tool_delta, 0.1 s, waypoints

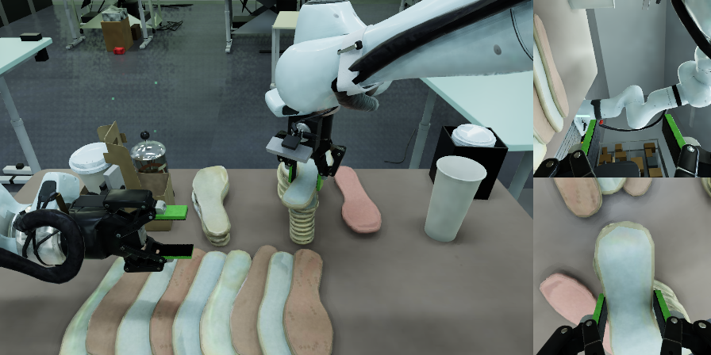R 80 452 655, -3 100 3, -90 -4 43, 56. L -116 378 415, 100 0 0, 0 -100 -4, 73. Camera 562, 0 56 83, 100 0 0

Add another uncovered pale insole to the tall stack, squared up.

R487509515504503465460 L500500500499500500501
